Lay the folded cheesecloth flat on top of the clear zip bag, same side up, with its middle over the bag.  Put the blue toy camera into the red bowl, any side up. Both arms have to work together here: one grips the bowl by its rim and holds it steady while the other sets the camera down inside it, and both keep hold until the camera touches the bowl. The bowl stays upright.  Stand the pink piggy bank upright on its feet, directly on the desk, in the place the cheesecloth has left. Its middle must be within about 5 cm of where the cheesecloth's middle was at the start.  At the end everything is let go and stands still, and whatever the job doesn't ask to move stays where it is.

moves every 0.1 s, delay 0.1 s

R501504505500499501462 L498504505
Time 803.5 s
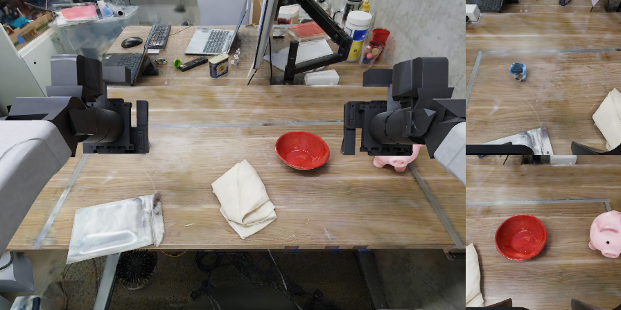C546 R570607354501569572600500498074 L445605354502568573600499498074

R502508509499498503462 L495508510501501500500
R502516517498497506476 L491515519501503500500
R503525524496496508500 L487524526501504500500
R503532530495494510509 L484535532499505500500
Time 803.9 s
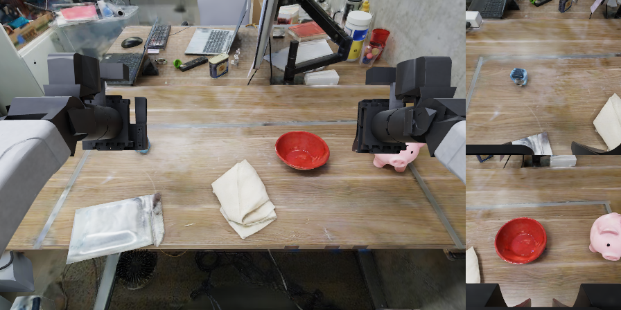C546 R571609357499569572600504498039 L442604358502564577600499498074

R501534533495492511500 L485541534499507500500
R500527530497492510500 L488540529498507500500
R499524531499491511500 L489539529499507500500
R498524532499491511500 L488538531500508500500
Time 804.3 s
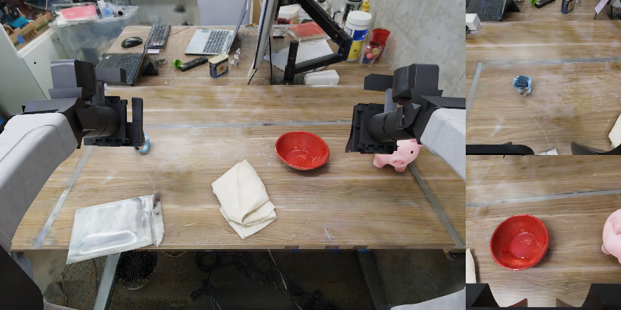C546 R573619366489573568599514501035 L437612368504564577600500495074

R500526533499491512500 L487539531500507500500
R500530533498491512500 L485541531500507500500
R500531532497491512500 L485540531501508500500
R500529531497491512500 L486536531501508500500
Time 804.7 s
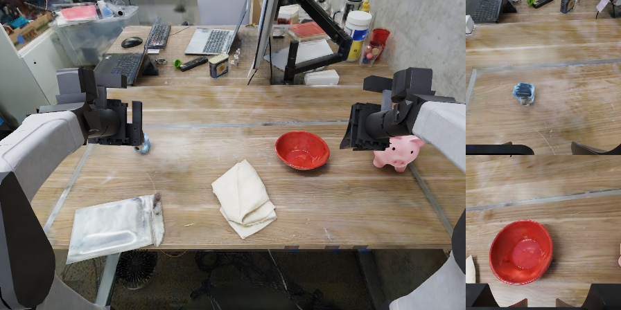C546 R574627376478572565597524506035 L433621378508563578600499491074

R500529531498491512500 L485534533502507500500
R501530529498491512500 L486530534503507500500
R501529526497492512500 L486524534504507500500
R499522516498494509500 L490516524503506500500
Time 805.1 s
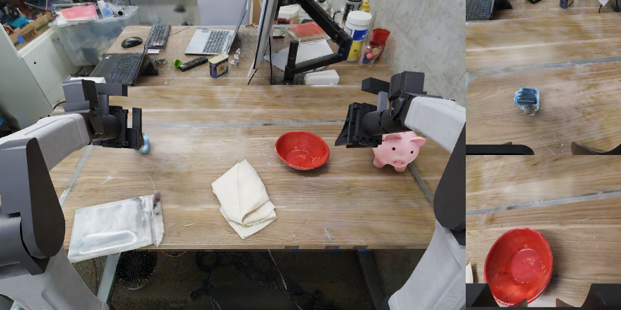C546 R575635386466571562593535511035 L428631388512562578599499486074

R498520512498494508500 L492515520503505500500
R498518509497495507500 L493515517502505500500
R500520512497495507500 L492518518501505500500
R501523508496496507500 L492521515500504500500
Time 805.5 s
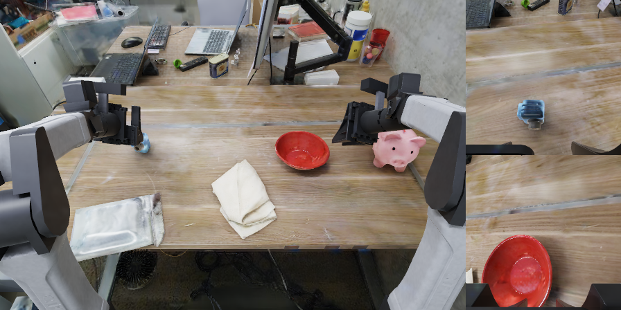C546 R575637392460568562591539515035 L426632394514559580598500483074

R500523503495496506500 L493520510499503500500
R500521501495497505500 L494518508499503500500
R500519501495497505500 L495516508
R500519500495497505500 L494517508
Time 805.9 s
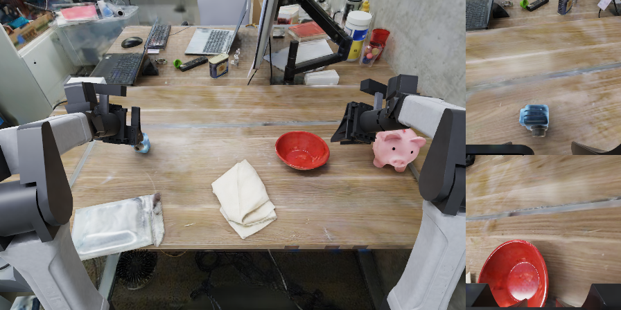C546 R576639395457567561589542517035 L425634397515558580598500481074

R500521499494497505500 L494518507
R500523497493497505500 L494520507498503499500
R499522495493498505500 L494518505498502499500
R499520492493498504500 L496516503
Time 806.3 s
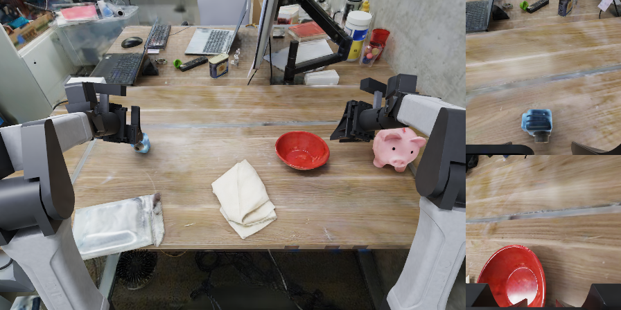C546 R576640398455565561588543518035 L424636399516558580598500480074

R499519490493498504500 L497515500
R499518490493499504500 L498514500
R499518490493499504500 L498514500
R499518491493499504500 L498515500
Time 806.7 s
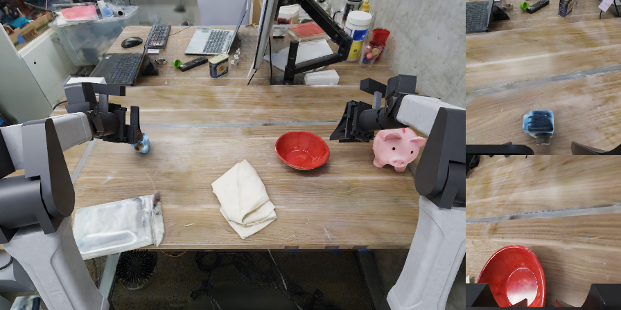C546 R576641397454565561588544519035 L424636399516557580598500480074

R499517491493499503500 L498513499
R499512493495499502500 L498509499
R499504496 L499503500
R499498500
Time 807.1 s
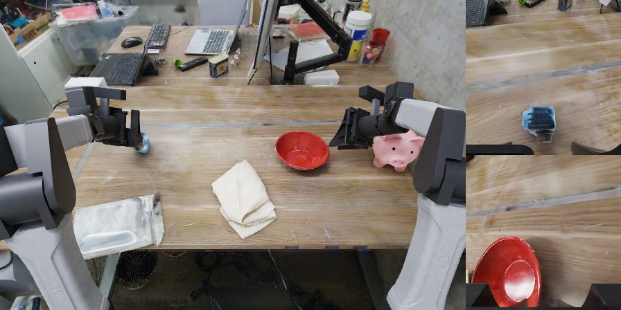C546 R576646395452568556586548516035 L423639399517559579598499479074

R500497501
R500497502
R500498502
R500498502
R500498501
R500498501
R500498501
R500498501
R500498501
R500498501
R501498501
R501498501
R500498501
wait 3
R498502502 L500506503
R496505504 L500511506498499500500
R492510507 L500518514497499501500
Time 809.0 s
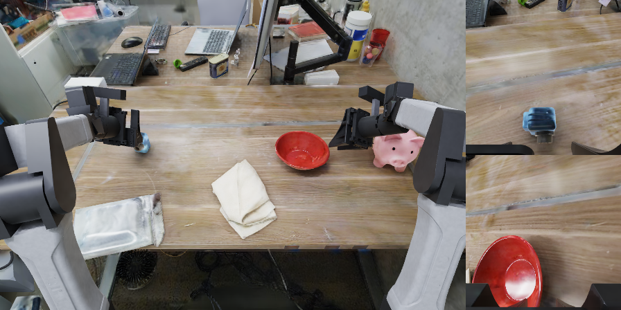C546 R576645395452567556586548517035 L423640400517559579598499479074

R490515509 L501521518497498501500
R491516507 L500517514498498501500
R488520507 L502514512
R489524506497501500500 L504510513
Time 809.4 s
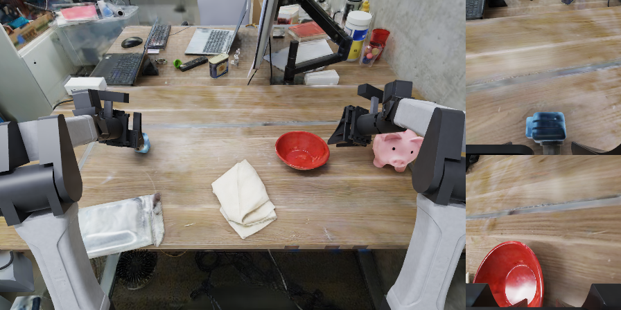C546 R574644398452565558586547519035 L421647404517562577598498480074

R491526506496502500500 L505507515
R493526505495502500500 L505506514
R494523504496502500500 L504504511
R495520504496502500500 L503503510
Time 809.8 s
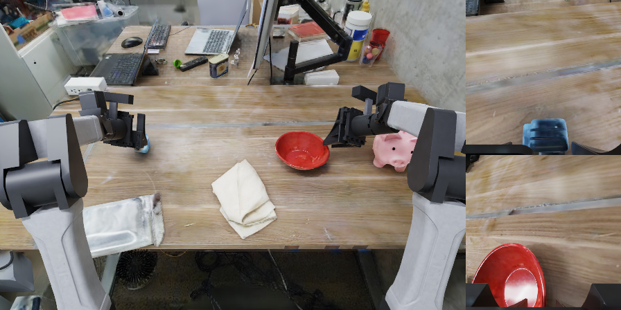C546 R572648399451566557586547519035 L423650408517562576598499479074

R495517505497502500500 L502502510
R495517506497502500500 L503503511
R494518506497502499500 L503503512
R495517506497502499500 L503503510
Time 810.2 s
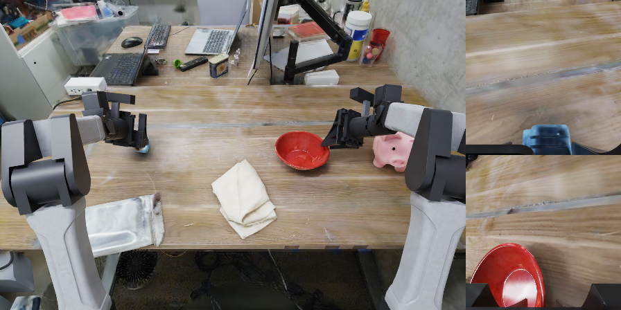C546 R571649400451566557586548519035 L423651410517562577598499479074

R496515505498502499500 L503501508
R497514504498502499500 L502499505
R498513503498502500500 L502498505
R498514502497502500500 L502498505
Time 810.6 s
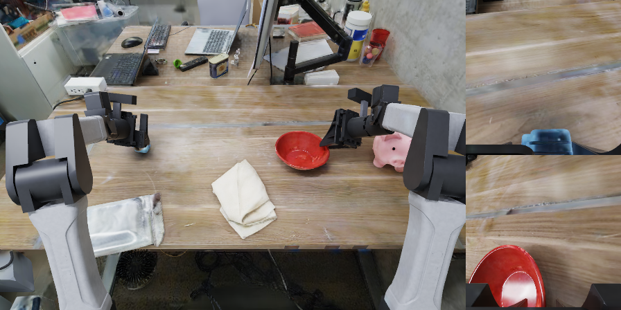C546 R571649400451566558586547519035 L423652410517562576598499479074

R498514502497502500500 L502498505
R498513501497502500500 L502498504
R498509501 L502499503
R499503501
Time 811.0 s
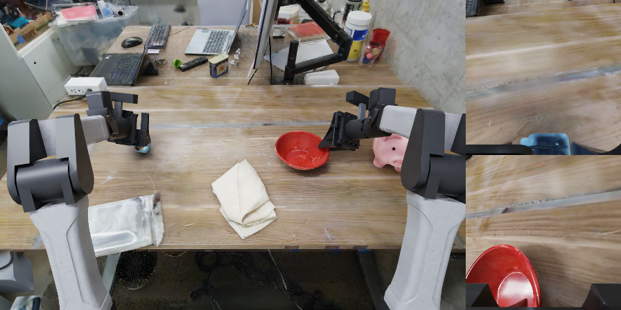C546 R570653401452567556586548516035 L424652412516561578598499480074

hold
hold
hold
hold
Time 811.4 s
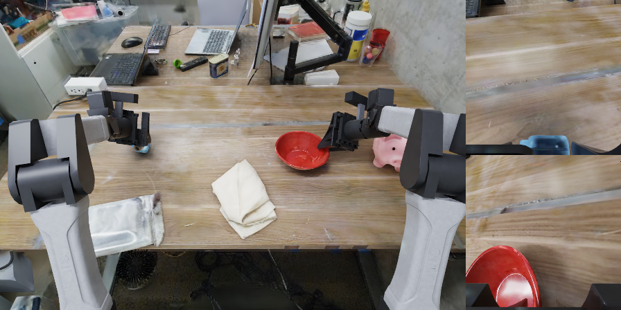C546 R570653401452567557586548516035 L424652412515561578598499481074

hold
R500500499500500500464 L500500499499500500460
R500500499500500500464 L499500499499500500460
R500500499500500500478 L500500499499500500460
L500501498499500500460
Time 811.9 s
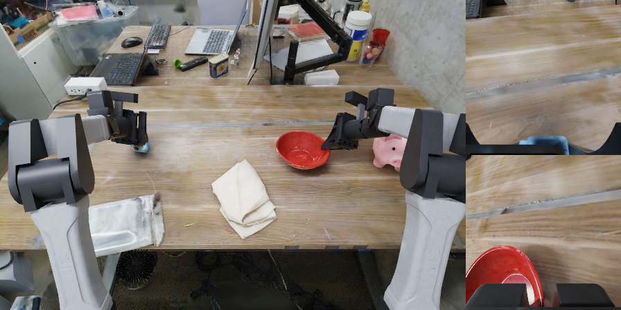C546 R570653401452567557586548516003 L423652412515561578598500481053

R501501499 L500501498499500500460
R501501499 L500501498499500500460
R501500499 L503494498
R501499500 L507487497499502500490
L514474497
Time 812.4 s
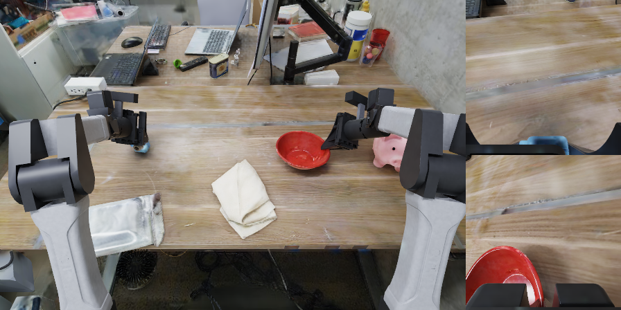C546 R570653401452567557586549516003 L423652412515562577598500481053

L521461496500504500490
L518462497501503500490
L523454496502504500490
L526446496504504500490
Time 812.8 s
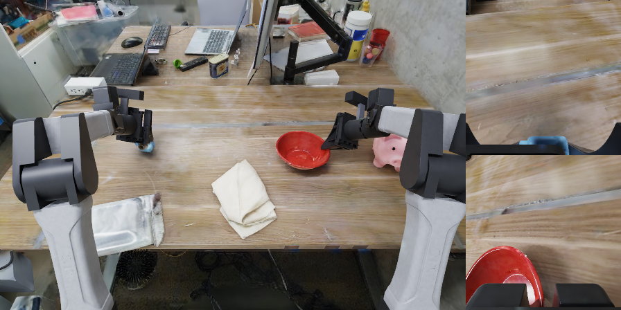C546 R570653401452567557586549516003 L429649411518565574597498478053

L530441495504504501490
L538444495505505500490
L543451494505505500490
L545460492504505500490
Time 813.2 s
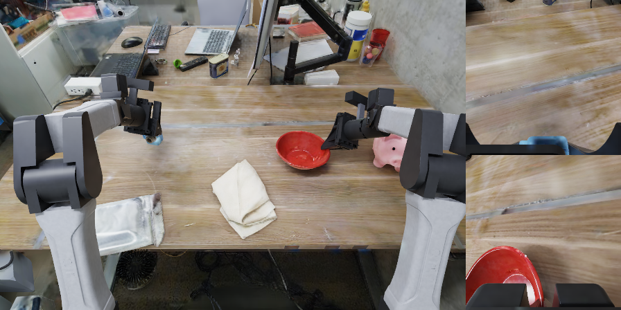C546 R570653401452567557586548516003 L440640411522564574596499472053

L530470492503503500490
L529476491502502500490
L532478490502502500490
L537478489502502500490
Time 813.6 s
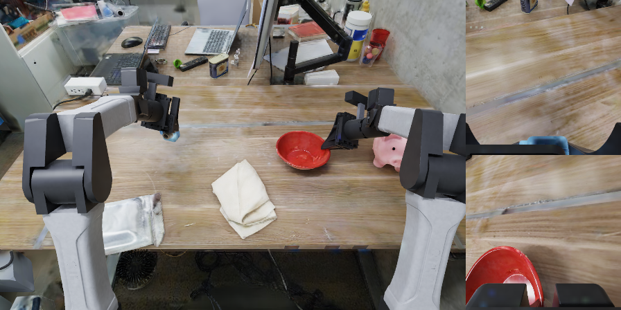C546 R570653401452567557586548517003 L452638410526564573594499467053

L528478489503502499490
L533478488503503499490
L534480487503503499490
L539482488503503499490
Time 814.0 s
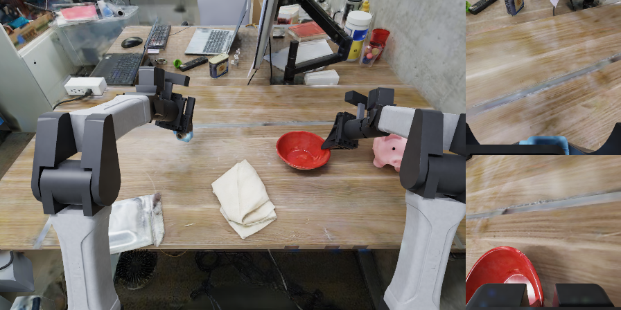C546 R570653401452567557586548517003 L464637409529564571593499463053

L527483489503502499490
L531482490503502499490
L533482490503502499490
L539481490504503499490
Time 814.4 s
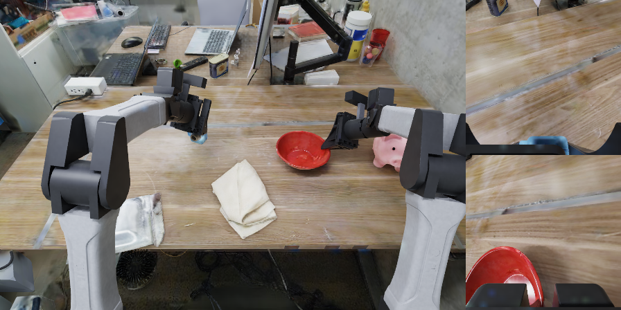C546 R570653401452567557586548517003 L475637407532564570591499459053

L528481493504502499490
L532481493504503499490
L533480495504502499490
L538480496504503499490
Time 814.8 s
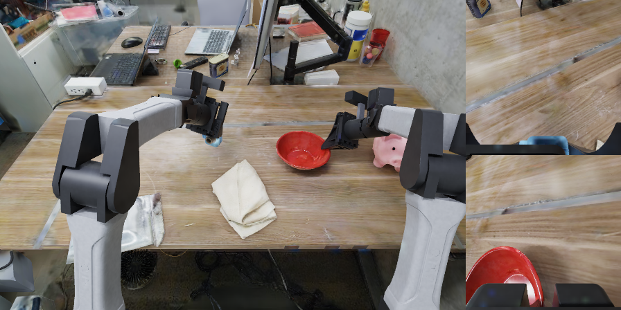C546 R570653401452567557586548517003 L487637404535565568589499454053

L528480499504501498490
L532485497503502498490
L533493496501502499490
L539496495500503500490
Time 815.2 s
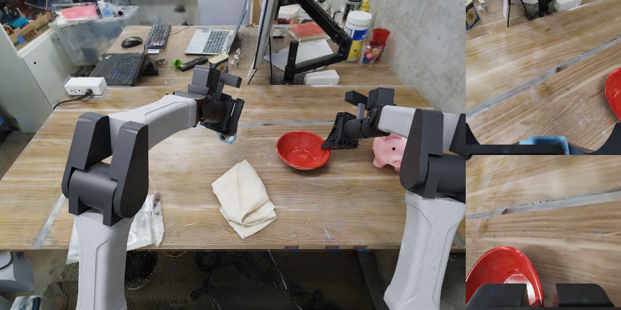C546 R570653401452567557586548517003 L498632403538561569587500451053

L529499497
L531501493499503500490
L532503492498503500490
L538502493498503500490
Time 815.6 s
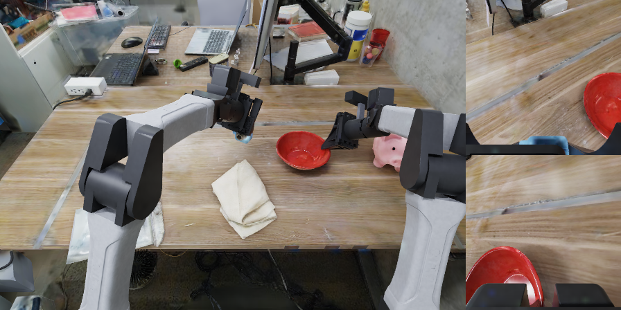C546 R570653401452567557586548517003 L510632402542561567585500447053

L526501496
L530501493498502500490
L532502492498502501490
L538501493499503501490
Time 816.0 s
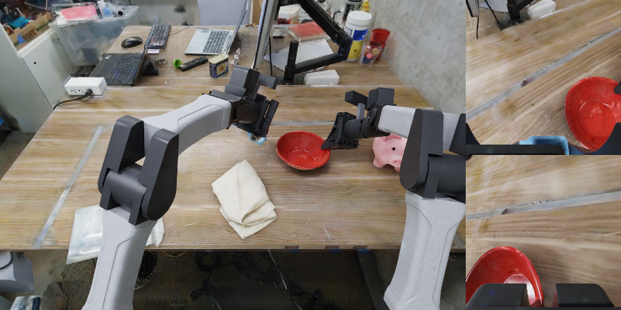C546 R570653401452567557586548517003 L521631401545560566583500444053

L528503493
L530503491498503501490
L531504492497503501490
L537502494498503501490
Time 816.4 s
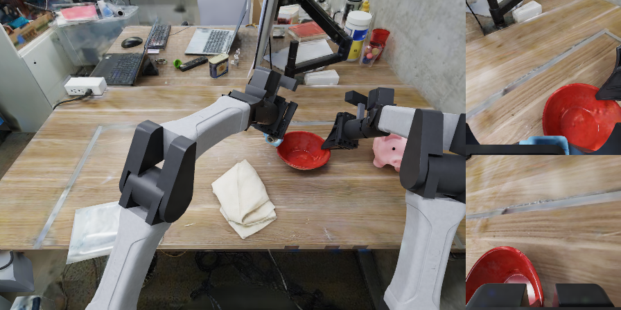C546 R570653401452567557586548516003 L534631400548560564580501440053

L525503494
L527510490497502501490
L530515490497503502490
L534517494497503501490
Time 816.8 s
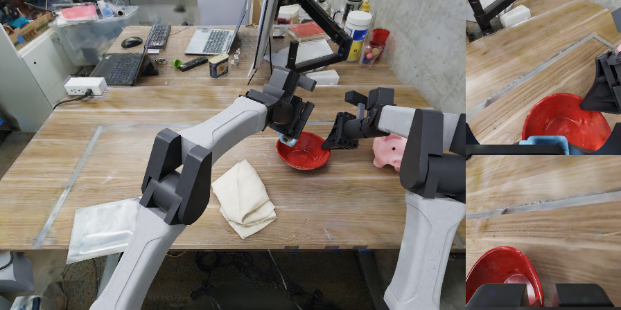C546 R570653401452567557586548516003 L543631399550559563578501437053

L528527496497502502490
L518533495496501502490
L509534496496499503490
L503525499497499502490
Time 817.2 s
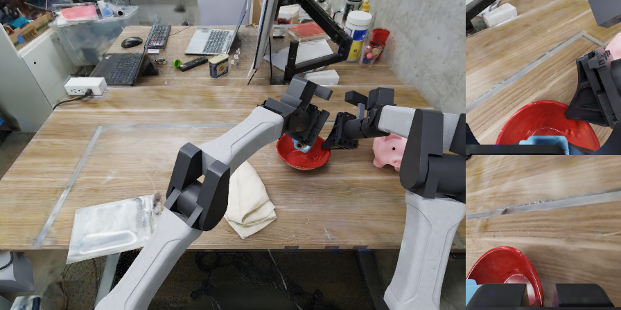C546 R570653401452567557586548516003 L554641398552561560575500434053

L502517501
L502511503
L503508503
L503511504
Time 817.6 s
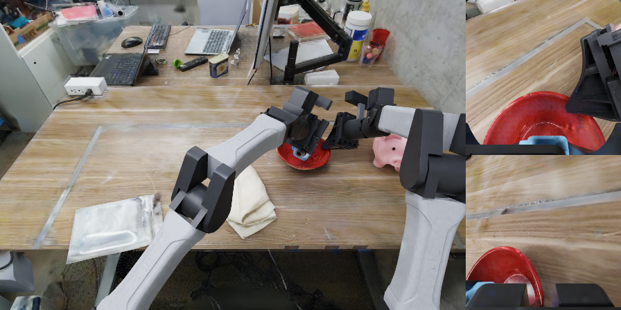C546 R570653401452567557586548516003 L554646398551563559576500435053

L503509505
L502510505
L502510504
L502510504502499498490
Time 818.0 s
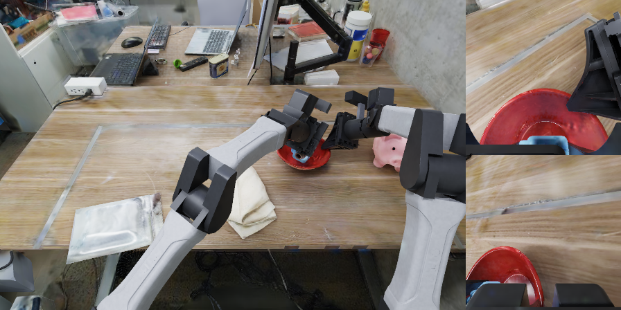C546 R570653401452567557586548516003 L554648398550563559576500435053

L501512503
L501509502
L501503503
L500503501
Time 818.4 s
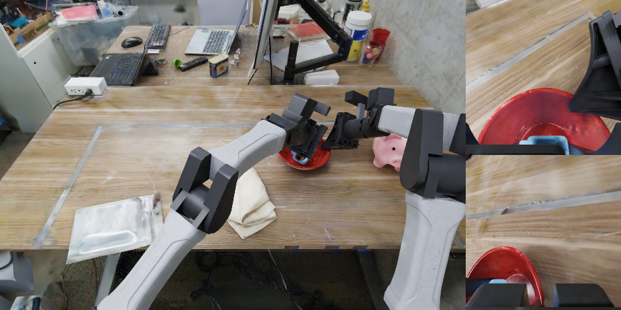C546 R570653401452567557586548516003 L554650399551562560576500435053

L500503501
L500503501
L500503501
L499503500
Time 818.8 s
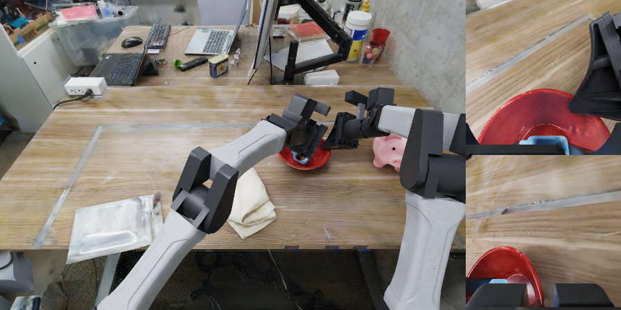C546 R570653401452567557586548516003 L555650399551561560576500435053

L498503499
L497503497
L496503496
L496504496498500502490
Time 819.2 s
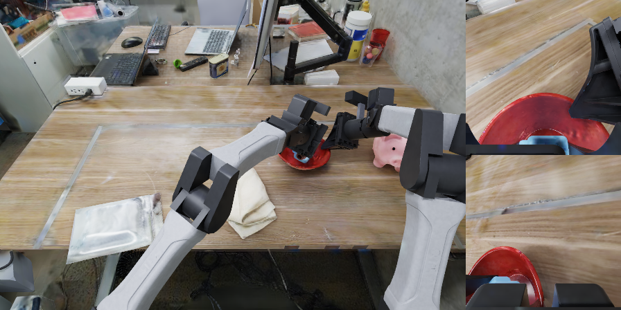C546 R570653401452567557586548516003 L556650400552559561576500435053

L496503496497500502490
L496504496497500502490
L496503495497500502517
L497503495497500502517
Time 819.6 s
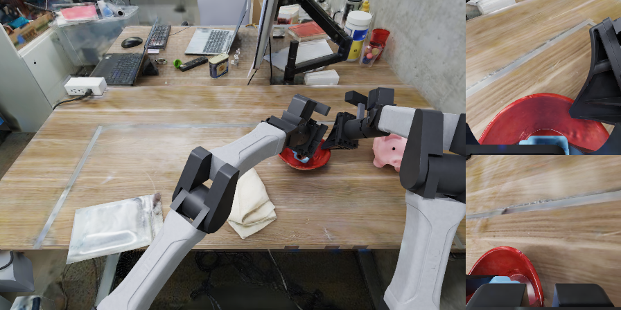C546 R570653401452567557586548516003 L556650400552559561576500435053

L497503495498500502517
L498500498
L501496502
L503490504502500498500
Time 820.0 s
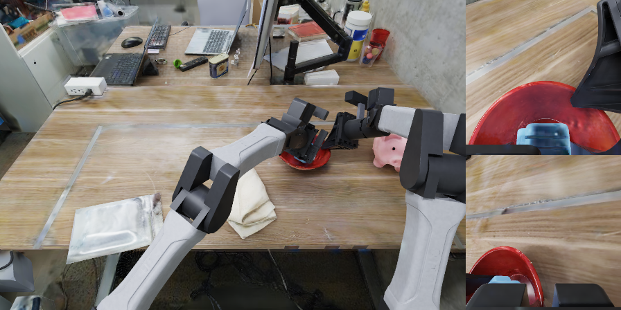C546 R570653401452567557586548516003 L553655397549565558576500436069

L504487505503500498500
L504487505503500497500
R500500500500500500528 L504487505503500497500
R500500500500500500528 L504490504503500498500
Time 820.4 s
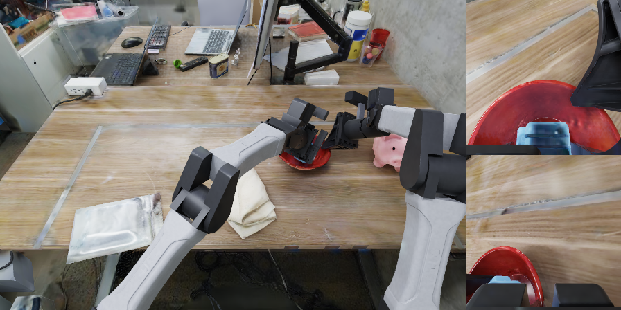C546 R570653401453567557587548516007 L554654398549564558576500436069

R500500500500500500523 L504489504503500498500
R499498502 L504490504503500498500
R499497503 L502493504
R499497503 L501496502
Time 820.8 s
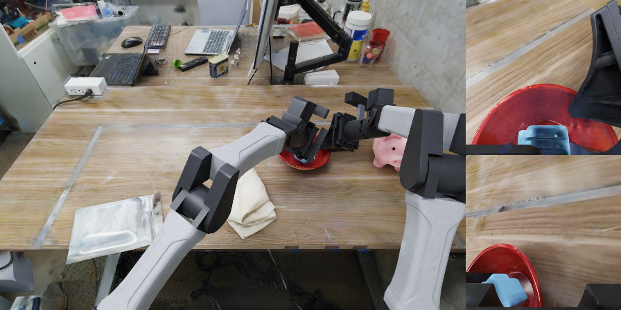C546 R570653400453569556587548514031 L554652398550563559577500436069

R499497503 L501496502
R499497503 L501497502
R499497503 L501498501
R499498503
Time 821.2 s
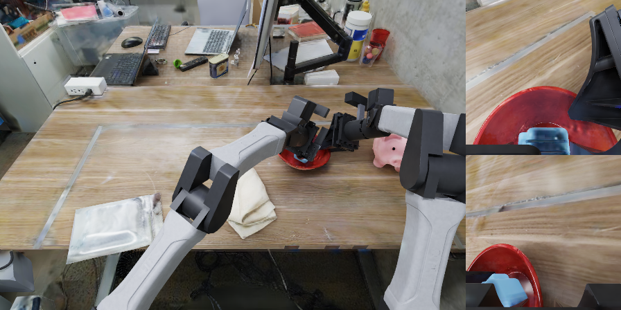C546 R570653400453569556587548514031 L554652399550562560577500436069

R499498503
R499498503
R499498502
R499498502
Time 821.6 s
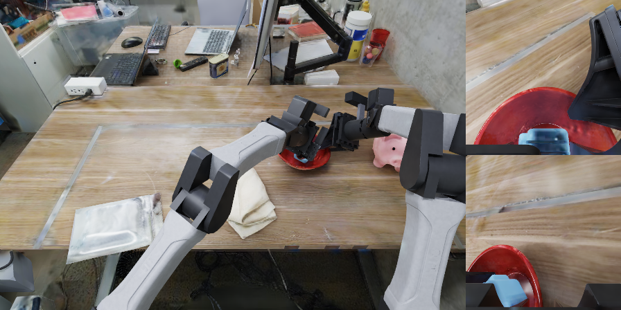C546 R571653401453568557587547515031 L554652399550562560577500436069

R499499501
hold
hold
R501493497 L500491500501500499500
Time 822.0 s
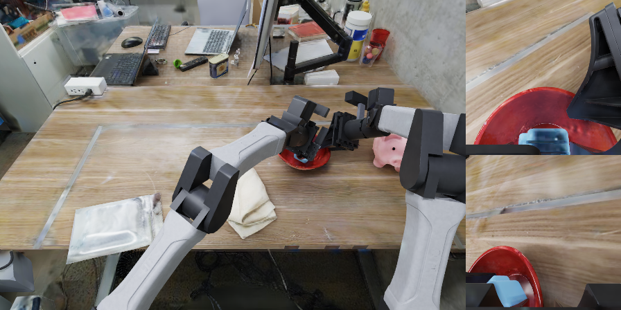C546 R570653401453567557587547516031 L554652399550562560577500436069

R503487495 L501484501502500498500
R508474491 L499469499503500497500
R512462486500499499500 L498456497504500497500
R521448482501496495500 L489445489502499497500
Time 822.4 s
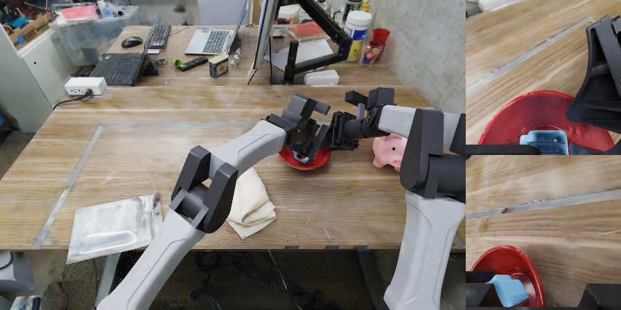C546 R570651400452568556586548516031 L555645399552559562577500436069

R532439482503493490500 L480443480499497498500
R539442482504491486500 L469469472493492498500
R540453479502488484500 L462496470487488497500
R530471476498489487500 L466520475486488498500
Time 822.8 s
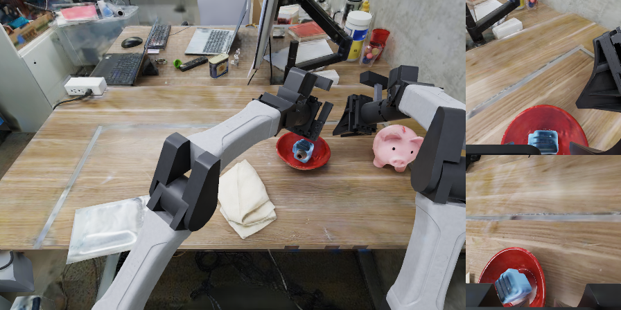C546 R580633399455567559589536527031 L549625392552555565579496439069

R529479474496489486500 L468533479484486497500
R531485473495488485500 L464535481484483496500
R529491476495490486500 L466527484487484496500
R535496477495490485500 L465516485488483494500
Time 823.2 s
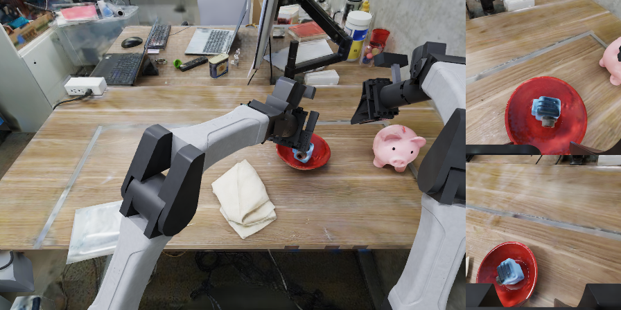C546 R588619397457569559589522539031 L539635384545565561586487451069

R538505476493490484500 L466508485490482492500
R533510478491492486500 L470507486491484493500
R536511477492491485500 L468511484489483493500
R537510476493490484500 L466516483488482493500
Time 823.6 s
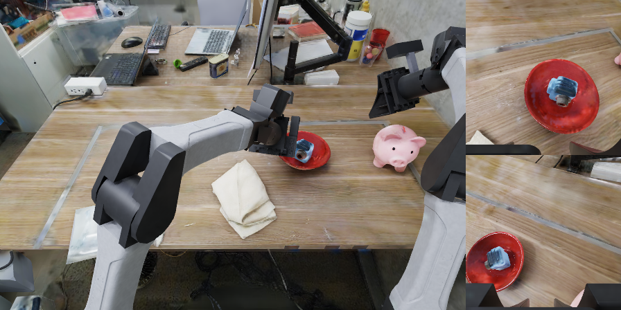C546 R596615395461572557588510547031 L531634379540567562591479464069

R533511478493491486500 L468520483488485495500
R536513478494491484500 L465521481487484495500
R538516478494490483500 L464521479487483494500
R533518480494491485500 L468519480488485495500
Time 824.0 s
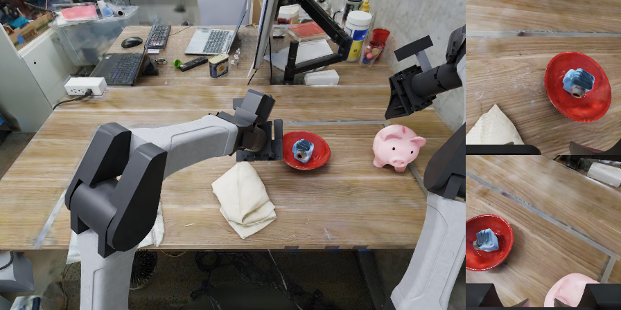C546 R606614391467577555582495557031 L520638373534571561594470482069

R536518481495491484500 L467518479487484494500
R539520482496490483500 L466519478486483494500
R534520483496491486500 L469520478487485495500
R537520482497491485520 L468521476486485495472
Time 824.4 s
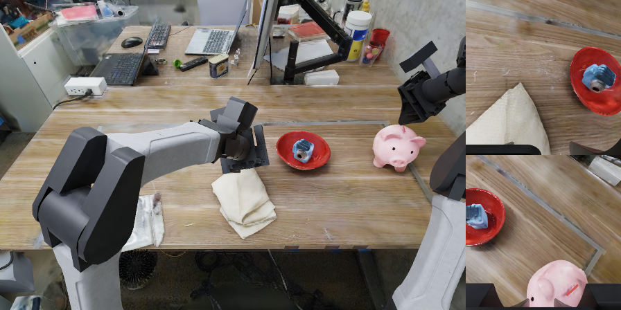C546 R615618388471581552575485565031 L511640368529575560593464500069

R537514485499491483520 L469522475485486494472
R535510487501491483510 L470523473485487495484
R533502490503492483500 L473521475486488495506
R529495492504493484500 L478520476486490496500
